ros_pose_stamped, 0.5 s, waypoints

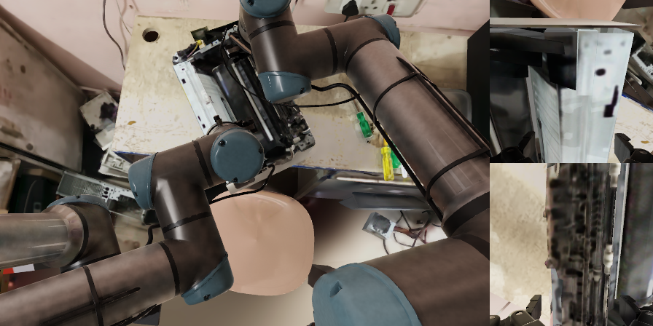R 567 48 159, 22 8 -97, -50 86 -4, 87. L 369 110 147, 37 22 -90, -50 87 1, 88. Camera 146 15 893, 21 4 -98, 9 -100 -2
right_pose: {position: {x: 0.5668, y: 0.0482, z: 0.1587}, orientation: {x: -0.261, y: 0.958, z: 0.010, w: 0.120}}
right_gripper: {position: 0.0873}
left_pose: {position: {x: 0.3690, y: 0.1102, z: 0.1466}, orientation: {x: -0.249, y: 0.943, z: 0.062, w: 0.212}}
left_gripper: {position: 0.0876}

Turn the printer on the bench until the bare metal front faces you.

right_pose: {position: {x: 0.5431, y: 0.0329, z: 0.2219}, orientation: {x: -0.259, y: 0.962, z: 0.004, w: 0.090}}
right_gripper: {position: 0.0875}
left_pose: {position: {x: 0.3873, y: 0.1243, z: 0.2094}, orientation: {x: -0.257, y: 0.952, z: 0.052, w: 0.157}}
